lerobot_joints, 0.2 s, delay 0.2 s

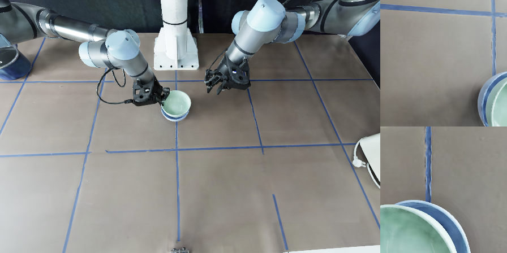R joints 30 -57 98 -76 115 74, 409 -68 95, 0 26 -97, -2 -97 -26, 3. L joints -38 -117 -112 -96 -122 -68, 413 152 185, 0 -25 -97, -2 -97 25, 38. Camera 807 8 706, -41 7 -91, 6 100 5
{"right_j1.pos": 30.5, "right_j2.pos": -56.8, "right_j3.pos": 98.0, "right_j4.pos": -76.0, "right_j5.pos": 114.9, "right_j6.pos": 74.1, "right_grip.pos": 4, "left_j1.pos": -38.4, "left_j2.pos": -117.0, "left_j3.pos": -112.0, "left_j4.pos": -95.8, "left_j5.pos": -121.6, "left_j6.pos": -67.9, "left_grip.pos": 44}

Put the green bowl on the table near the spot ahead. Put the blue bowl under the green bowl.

{"right_j1.pos": 30.2, "right_j2.pos": -57.1, "right_j3.pos": 96.9, "right_j4.pos": -74.8, "right_j5.pos": 114.6, "right_j6.pos": 74.3, "right_grip.pos": 0, "left_j1.pos": -38.4, "left_j2.pos": -117.0, "left_j3.pos": -112.0, "left_j4.pos": -95.8, "left_j5.pos": -121.6, "left_j6.pos": -67.9, "left_grip.pos": 44}
